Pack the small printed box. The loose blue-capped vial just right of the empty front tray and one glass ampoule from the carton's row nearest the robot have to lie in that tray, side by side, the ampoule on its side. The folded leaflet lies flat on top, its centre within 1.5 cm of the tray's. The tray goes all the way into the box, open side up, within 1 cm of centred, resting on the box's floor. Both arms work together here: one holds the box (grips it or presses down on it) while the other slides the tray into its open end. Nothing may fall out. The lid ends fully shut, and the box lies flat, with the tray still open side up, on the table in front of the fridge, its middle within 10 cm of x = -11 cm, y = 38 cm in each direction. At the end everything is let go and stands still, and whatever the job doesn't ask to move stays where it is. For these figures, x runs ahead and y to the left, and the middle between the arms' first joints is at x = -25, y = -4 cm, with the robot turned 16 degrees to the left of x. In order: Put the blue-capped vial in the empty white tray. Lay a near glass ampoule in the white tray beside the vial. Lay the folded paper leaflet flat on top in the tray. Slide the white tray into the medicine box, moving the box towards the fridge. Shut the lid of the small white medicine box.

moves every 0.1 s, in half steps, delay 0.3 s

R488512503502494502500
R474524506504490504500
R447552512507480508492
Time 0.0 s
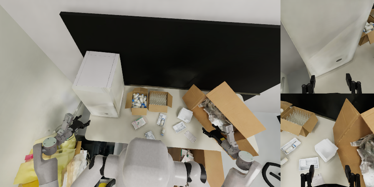C564 R621722298476559577595496532071e602715184 L405727313535558573590503456070e405692189

R423572518509470509492e495488488
R411586521509466513495e508482493
R407598517507464513500
R405596519509462513500
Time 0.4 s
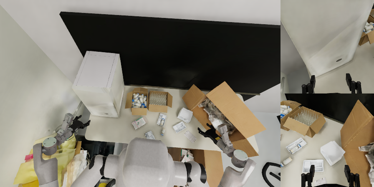C564 R613728301466554577590497543066e601716184 L405727313535558573590503456070e405692189

R406590523511462513500
R408586523509460509494e550510552
R409582521507460508494e561508565
R419574512502454496500
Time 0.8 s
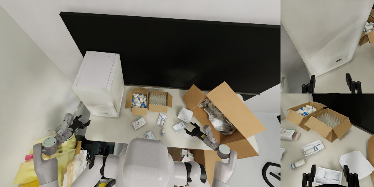C564 R594747305442545568576500565064e604716187 L405727313535558573590503456070e405692189

R428566508499448484500
R438548501494442472491
R446538496491438463491e582462620
R456526495497434458494e572456629
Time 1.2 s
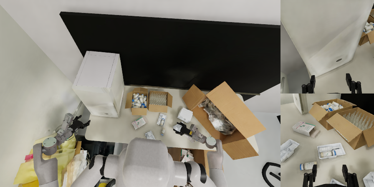C564 R575765307423543547551499586059e615718200 L405727313535558573590503456070e405692189

R468524497501432456500
R476514504507432461494
R475502514513432467494e503504614
R477498516520430472495e513466619
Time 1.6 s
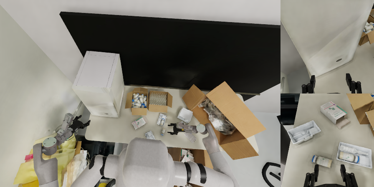C564 R564775303424565507507498600050e627714222 L405727313535558573590503456070e405692189

R489498513522428472500
R499498514522428472493
R493496517522426472493
R493496519522432474500
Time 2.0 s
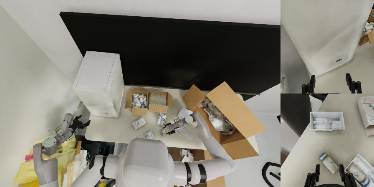C564 R559779300449583476450494586044e629710248 L405727313535558573590503456070e405692189

R491494517522436476500
R491494511515454483500
R490494507509470491500
R499496508506486496500
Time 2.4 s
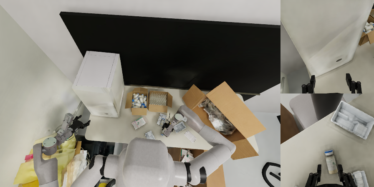C564 R558780300476592470417497556038e628701265 L405727313535558573590503456070e405692189

Re497488510
hold
hold
hold
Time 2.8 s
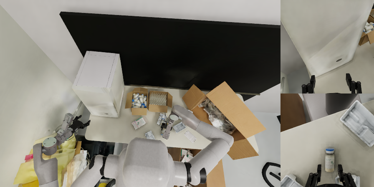C564 R557780301487595471408500540038e625697273 L405727313535558573590503456070e405692189

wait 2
R496510498
R496520494
R495536488
R493548485498502500500e491496515
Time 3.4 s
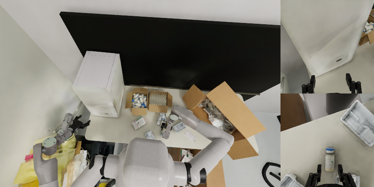C564 R557780302487595472408500540038e625696273 L405727313535558573590503456070e405692189

R495542484e491488517
R504526496
R502516502
R502510500
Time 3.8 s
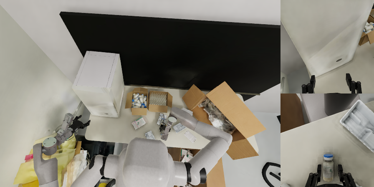C564 R555788299487595471409499540038e623697275 L405727313535558573590503456070e405692189

R502508498500500498475e495480514
R502506498500500500475e495474516
R504498506502500498484
R502498506502500498490
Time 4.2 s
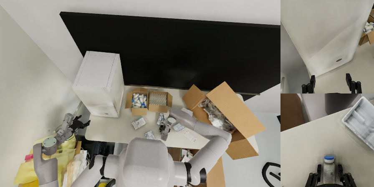C564 R555790299487595471409499541034e623696276 L405727313535558573590503456070e405692189

R500498500500500500490
R502500498500500500490
hold
hold
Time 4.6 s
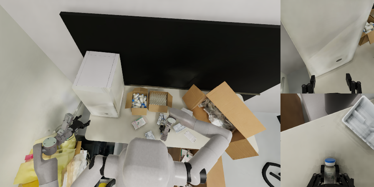C564 R555790299487595472409500541024e622693278 L405727313535558573590503456070e405692189

hold
R500486500
R500472500
R492454499500492500490
R483442493500484500490e493460517
R454460480502458502490e468468547
R435482469504436500490
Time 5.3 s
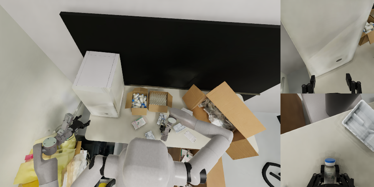C564 R555787298488595471408500540024e622691278 L405727313535558573590503456070e405692189

R422494454500428500490
R420496450500426502490
R426498456500434500490e405488570
R433498459500440500490e401480562
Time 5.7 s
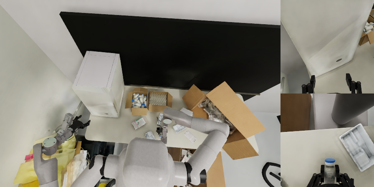C564 R544780292499595469400500502024e613687288 L405727313535558573590503456070e405692189

R454496478502458500490
R471498486500474500490
R488500495500488500490e471480514
R496502500e485480509
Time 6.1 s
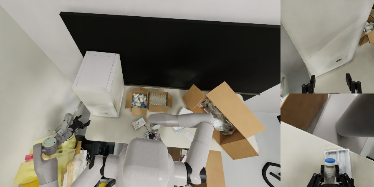C564 R532780284511595471406500465024e598686299 L405727313535558573590503456070e405692189

R500500506
hold
hold
hold
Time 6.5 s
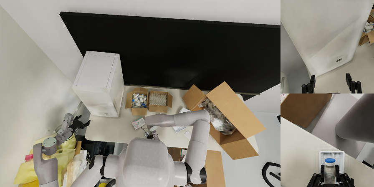C564 R530780283513595472410500457024e593684302 L405727313535558573590503456070e405692189

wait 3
R502508496
R503516492
R503524488e485488507
R503528490e477482510
R506524502
R502520502
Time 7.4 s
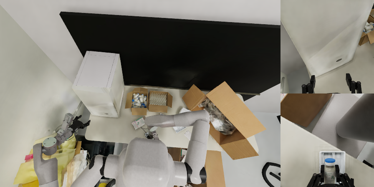C564 R530783281512595471409499458024e592684302 L405727313535558573590503456070e405692189

R500512498500502500514
R500506496e484482505
R500502496e485480507
R502498504502498498492
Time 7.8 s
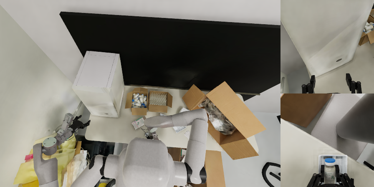C564 R530787282513595472409500458025e589683303 L405727313535558573590503456070e405692189

R500500500500498500490
R502500500500500500493
hold
hold
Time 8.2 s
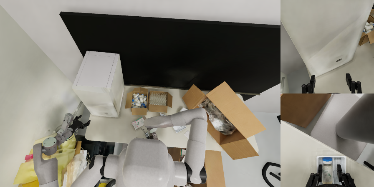C564 R530787282513595472409500458028e587681304 L405727313535558573590503456070e405692189

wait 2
R500482498
R500466498
R504448532504504500500
R509438560508510501500e517438491
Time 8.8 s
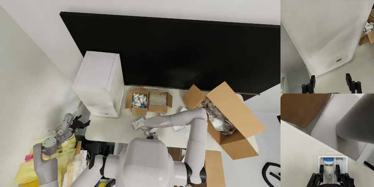C564 R531787281513595472409500458027e588680304 L405727313535558573590503456070e405692189

R514444601514518503488e527438486
R520452627516522501488
R523456639516526501492
R523454639516526503500
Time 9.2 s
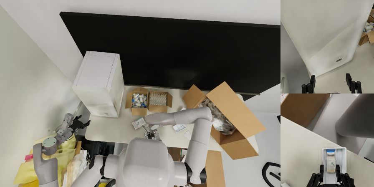C564 R531777288511596473407500463025e591672302 L405727313535558573590503456070e405692189

R525454636516528503494
R525454636518528503494
R523460635516526503500
R521464635514524501500
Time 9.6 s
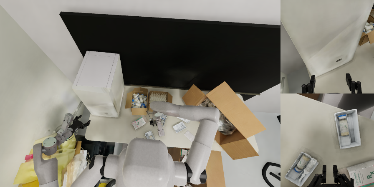C564 R535768314505598481402501480015e595665300 L405727313535558573590503456070e405692189

R516476631514522501500
R510486624512520501500
R507496588508514501500
R502500556506508502500
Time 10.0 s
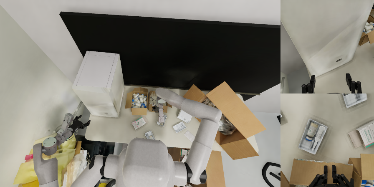C564 R540760344501600492400501500011e593664300 L405727313535558573590503456070e405692189

R500502524
R499502508
hold
hold
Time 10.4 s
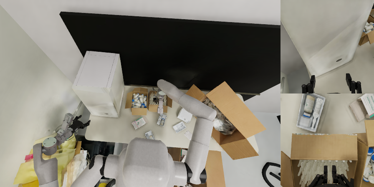C564 R541759357499600497400500507011e589666302 L405727313535558573590503456070e405692189

hold
R498514500
R498528498
R498534496
R500534498
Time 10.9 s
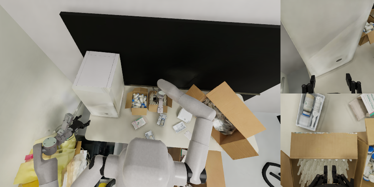C564 R541760357499600497400500507011e588667303 L405727313535558573590503456070e405692189

R502526500
R502516500
R502512500e490498503
R500512500e490498503
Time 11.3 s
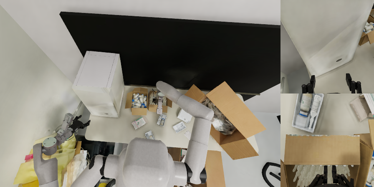C564 R541766357499600497400499506011e587670303 L405727313535558573590503456070e405692189

R502514502
R502522504
R502518500498502498495
R502508498498502498495
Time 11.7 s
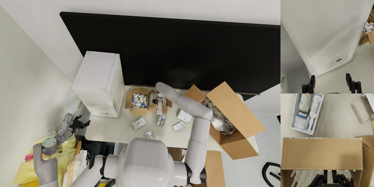C564 R541768357499600497400499507011e586670304 L405727313535558573590503456070e405692189

R502502500500500498495
R502502500500500500495
R502502500500500500495
R502502500500500500495
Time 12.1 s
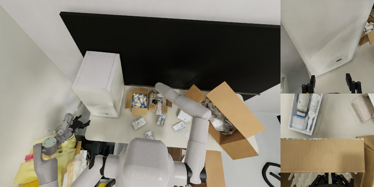C564 R540771357499600496400500507006e585672304 L405727313535558573590503456070e405692189

R502486500500500500508
R502472500
R500442502
R500420502
R498402504
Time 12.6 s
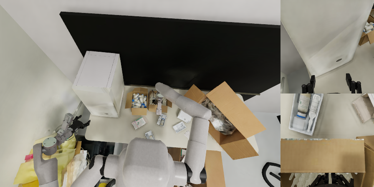C564 R541769357500600496400500508006e586670304 L405727313535558573590503456070e405692189

R498396506
R500398504
R500402500502498500500
R497442456490488497500e495448484
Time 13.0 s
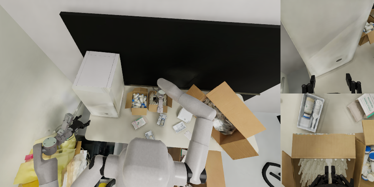C564 R541752356499600495400500508006e588662302 L405727313535558573590503456070e405692189

R491482416480480496500e493458487
R488514395475478492500
R481526391475478494500
R473538390473476494500
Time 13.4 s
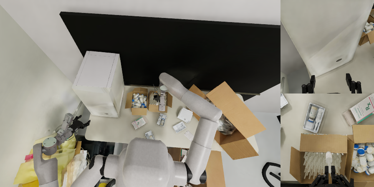C564 R540741350500599489400500503006e588654299 L405727313535558573590503456070e405692189

R469544390473476494500
R465550388473478494500e455508516
R465550388471478494500e445510516
R467548392473476494500
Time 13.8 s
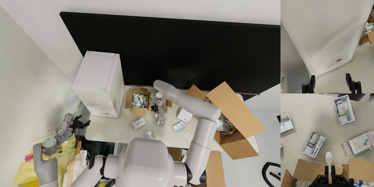C564 R534748325508595470401503485006e584653300 L405727313535558573590503456070e405692189

R465550390473478494500
R465550390471478494500
R467548392473478494500
R476536420482484495500
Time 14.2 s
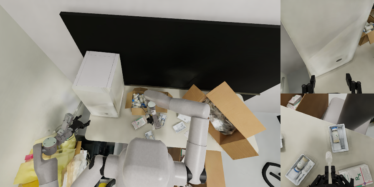C564 R528756306516588456404503471006e575656303 L405727313535558573590503456070e405692189

R484524445486488497500
R494512474494494498500
R499504492
hold
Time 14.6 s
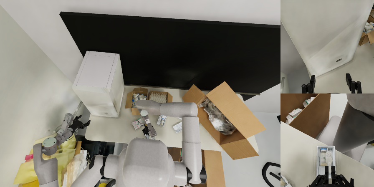C564 R523764288525580445409500459006e566664306 L405727313535558573590503456070e405692189

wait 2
R498512500
R498526500
R500536498
R500540498
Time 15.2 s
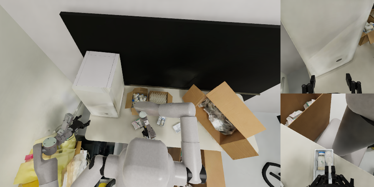C564 R522766286526579444410500457006e564666306 L405727313535558573590503456070e405692189

R496534502
R493526509
R493524515
R493528517
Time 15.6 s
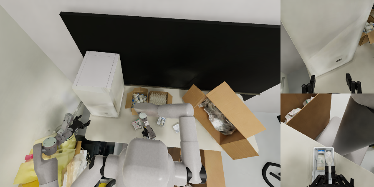C564 R522772286526579445409500458006e563671307 L405727313535558573590503456070e405692189

R493528517
R495530514e494538500
R497530510e498538500
R496532506
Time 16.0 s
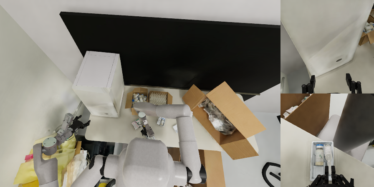C564 R520777290526579444409500458006e561676307 L405727313535558573590503456070e405692189

R498528504
R500526500
R500516498498502500514
R500506498
